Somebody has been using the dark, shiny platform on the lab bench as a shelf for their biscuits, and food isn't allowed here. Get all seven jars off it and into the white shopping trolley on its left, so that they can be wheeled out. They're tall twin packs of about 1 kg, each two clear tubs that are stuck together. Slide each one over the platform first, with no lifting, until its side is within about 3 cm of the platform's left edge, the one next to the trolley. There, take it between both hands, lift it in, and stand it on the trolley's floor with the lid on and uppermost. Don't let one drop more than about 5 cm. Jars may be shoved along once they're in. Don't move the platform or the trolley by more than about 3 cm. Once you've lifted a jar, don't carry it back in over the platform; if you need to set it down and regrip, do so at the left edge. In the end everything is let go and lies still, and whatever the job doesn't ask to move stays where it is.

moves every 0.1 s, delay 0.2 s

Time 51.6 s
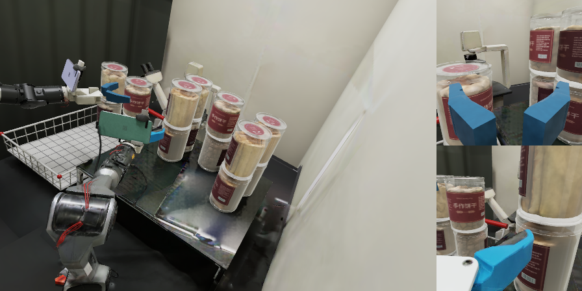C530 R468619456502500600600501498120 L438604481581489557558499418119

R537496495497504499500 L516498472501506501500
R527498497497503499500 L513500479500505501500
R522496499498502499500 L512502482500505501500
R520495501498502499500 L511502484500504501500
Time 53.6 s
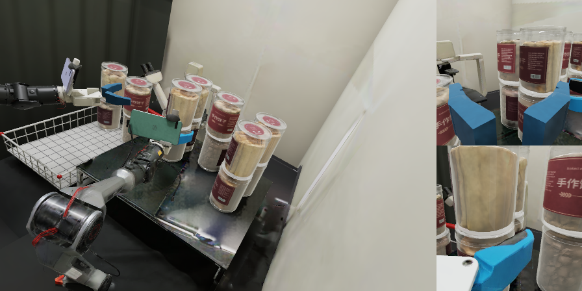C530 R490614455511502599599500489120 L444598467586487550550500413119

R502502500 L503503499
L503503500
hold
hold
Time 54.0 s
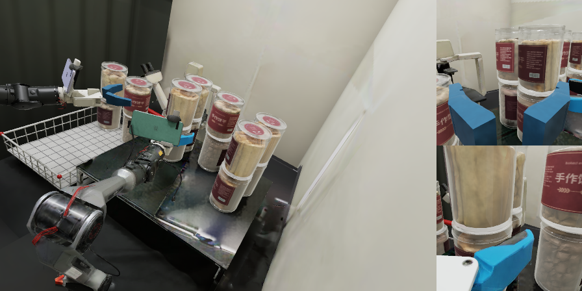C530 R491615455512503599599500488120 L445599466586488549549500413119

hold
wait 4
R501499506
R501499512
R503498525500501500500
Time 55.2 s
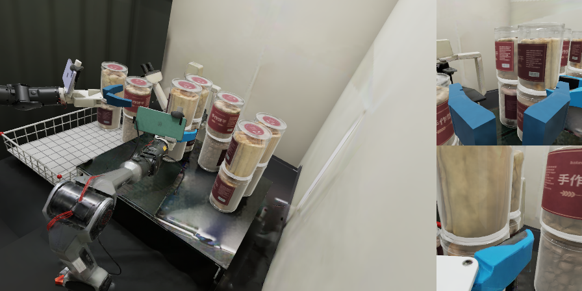C530 R493614466513504599599499487120 L445599466586488549549500413119

R500499527
R499500520
R499500516
R498499511
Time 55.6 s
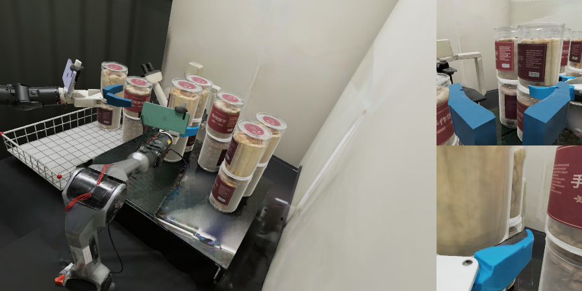C530 R494615475513504599599499487120 L445599466586488549549500413119

R497499506
R497499502500500500466 L500500501500501500500
R497499501500500500466 L500501502
R494498501501499501474 L499502505499504501500
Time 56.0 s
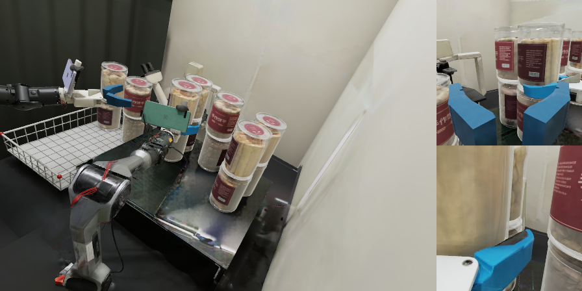C530 R494615477513504599599499487112 L446599466587487548549500413119

R490496501501498501475 L498503508499505502500
R479494502501496502475 L498504510498508503500
R469493503501494503490 L499505509499510503500
R455494504501491503490 L501504507499509502500
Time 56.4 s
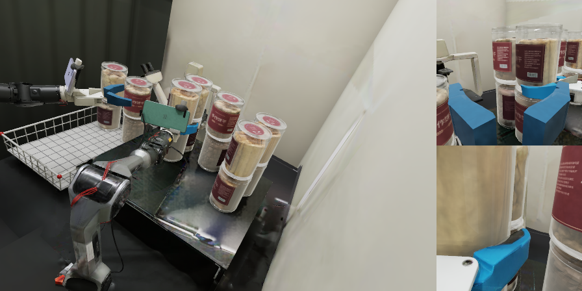C530 R493615477513504599599499487111 L445599468590489542543500410119

R443494505501488503490 L503504506499508501500
R444493504501488503490 L503503506500506500500
R443494502501488503490 L509501506500504500500
R442493500502488503490 L514501508
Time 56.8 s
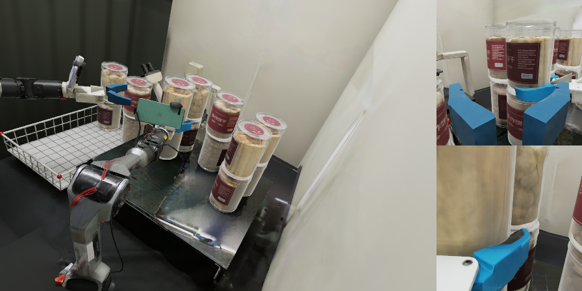C530 R482615478504505600600499496111 L447599470594489533534500406119

R447493499502489502490 L514502509
R448493498502489502490 L518503508
R450492497502490502490 L519503511
R457491497502491501490 L519503513
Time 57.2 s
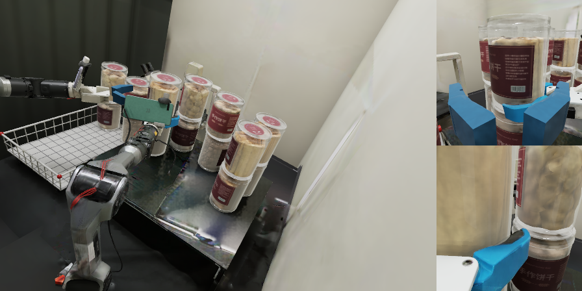C530 R471615479496505600600499504111 L452599470595489531531500405119

R464491497502492501490 L518503513498497500500
R474491497502494502490 L516503512498497500500
R481491497502496502490 L514503511
R483491497502497502490 L507502510
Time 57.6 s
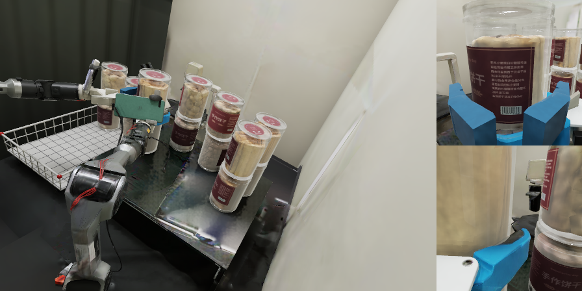C530 R463615479491506599600499510111 L460600472595489531531500405119

R484491497502497502490 L502502508
R484491497502497502490 L498502507
R484491497502497502490 L498501507
R487492497502497502490 L498501506500498501465
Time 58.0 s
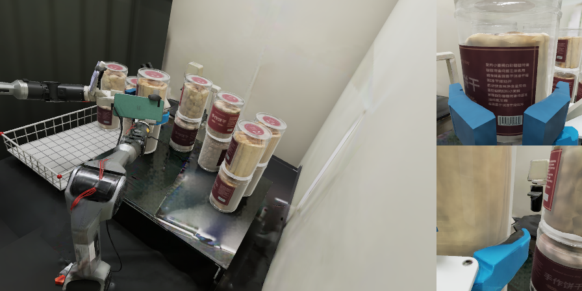C530 R462615479490506599599498510111 L462600473594489531531499405119

R491491498502498501490 L498501506500498501465
R495492498 L498501504499499501472
R495492498 L498501504499499501473
R495493498 L498501504500499501473
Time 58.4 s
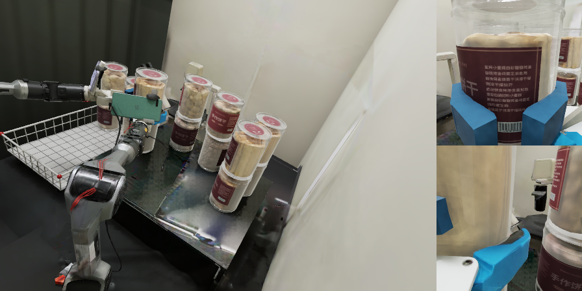C530 R460615479489506599599499511111 L461600474594489531532500405113

R495489498 L493496502
R494486497 L489492500
R494484497 L487489497
R495483497 L487487496
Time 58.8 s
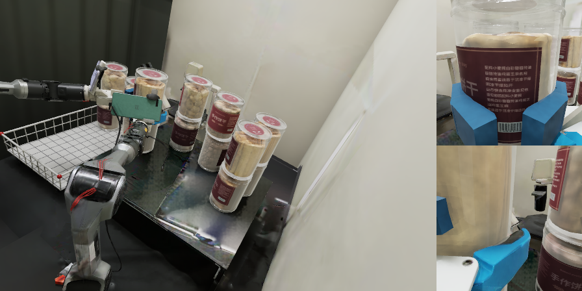C530 R460615479489507599599500511111 L461600474594490532532499405113

R497482497503499501490 L488486495
R499476496504500501490 L492480495
R500470495504500501490 L496473495502500498490
R501471496505500500490 L496474495503500497490
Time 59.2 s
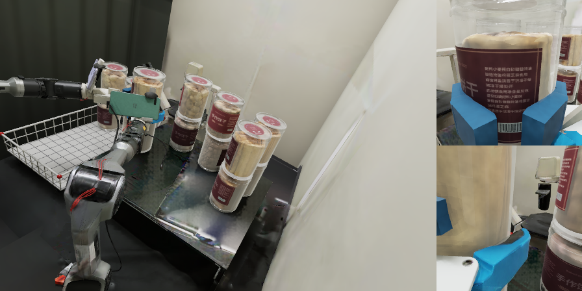C530 R458615478487509599599500513111 L459600474594493533533498405112

R501472496505500500490 L496475495503500497490
R502472496507500499490 L495476496504499497490
R502472496507500499490 L495476496504499496490
R502472497507500499490 L495476496505499496490
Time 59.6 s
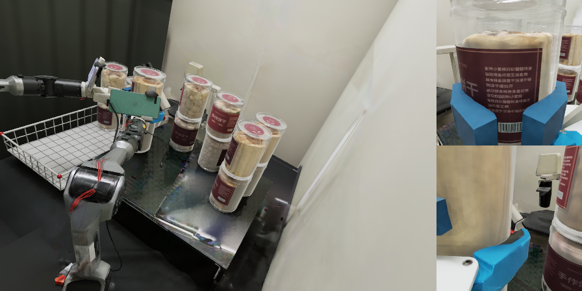C530 R458615478487510599599502513111 L459600474594494533533497406112

R502472497507500499490 L496476495505500496490
R502472497507500498490 L495477496504500497490
R502472497507500497490 L495478497504500497490
R502472497507500497490 L495479497503500497490
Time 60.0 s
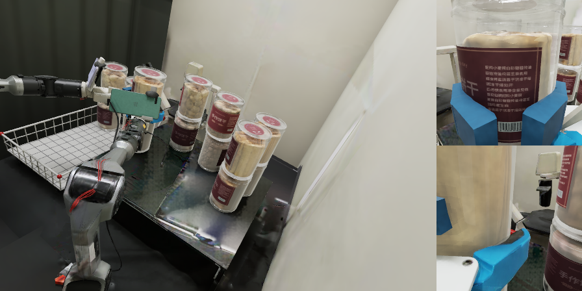C530 R458615478487510599599504513111 L459600474594494533533497406112

R502476497507500497490 L496482497503500497490
R503481497505500498490 L497488498
R503487498504501498490 L498494498
R503492499 L499498499
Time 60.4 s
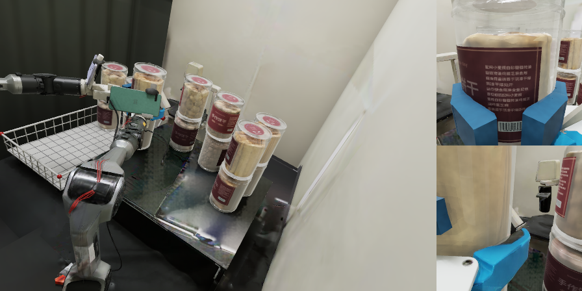C530 R457610478487507599599502513111 L459595473594491533533500406112

R503495500
R502497500
R502498500 L500503501
R502498500 L500503501
